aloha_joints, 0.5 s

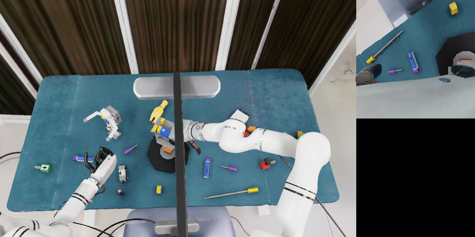R joints 76 -57 39 -96 -85 -29 4, 392 -54 238, -33 -14 -93, 51 81 -30, 101, tips -15 70 143, -23 159 148, -24 69 86, -40 74 74, -55 78 62. L joints -27 -56 -3 -124 -99 -64 -51, 391 288 257, 81 54 -24, 48 -84 -25, 47, tips -11 89 128, 3 130 151, 10 72 83, 28 75 80, 45 79 71. Camera -43 0 1238, 49 -2 -87, -6 -100 -1
[-0.466, -0.978, -0.045, -2.157, -1.733, -1.114, -0.884, 0.45, -0.011, 0.089, 0.128, 0.003, 0.130, 0.151, 0.010, 0.072, 0.083, 0.028, 0.075, 0.080, 0.045, 0.079, 0.071, 1.328, -0.993, 0.682, -1.683, -1.489, -0.498, 0.074, 0.96, -0.015, 0.070, 0.143, -0.023, 0.159, 0.148, -0.024, 0.069, 0.086, -0.040, 0.074, 0.074, -0.055, 0.078, 0.062]

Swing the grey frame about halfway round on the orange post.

[-0.466, -0.978, -0.045, -2.157, -1.733, -1.114, -0.884, 0.51, -0.012, 0.090, 0.127, 0.003, 0.129, 0.151, 0.010, 0.072, 0.083, 0.028, 0.075, 0.080, 0.045, 0.079, 0.071, 1.162, -1.128, 0.919, -1.389, -1.123, -0.729, -0.644, 1.00, -0.015, 0.071, 0.143, -0.023, 0.159, 0.148, -0.024, 0.069, 0.086, -0.040, 0.074, 0.074, -0.055, 0.078, 0.062]
